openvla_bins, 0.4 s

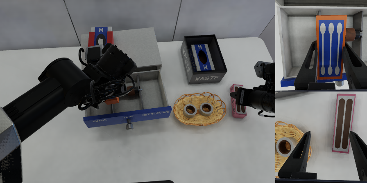R 340 13 662, -4 -9 100, 99 11 5, 60. L -80 -14 579, 5 -7 100, 98 -17 -6, 36. Camera 686, 0 -47 -88

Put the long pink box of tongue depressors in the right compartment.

135 129 132 123 135 129 161 116 131 128 125 118 133 65
